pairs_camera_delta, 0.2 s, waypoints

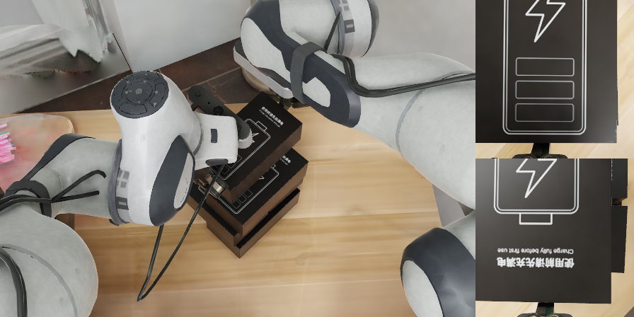R 84 -95 1074, -9 55 83, -72 -61 33, 0. L -55 39 1013, 18 33 93, 71 60 -36, 0. Camera 1166, 0 -47 -88

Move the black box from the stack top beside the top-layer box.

R: position x=-57 y=-9 z=+8 rotation rx=-2.5 ry=+0.3 rz=+0.3 grip=-1 | L: position x=-16 y=-56 z=+13 rotation rx=+1.5 ry=+1.3 rz=+1.6 grip=+1
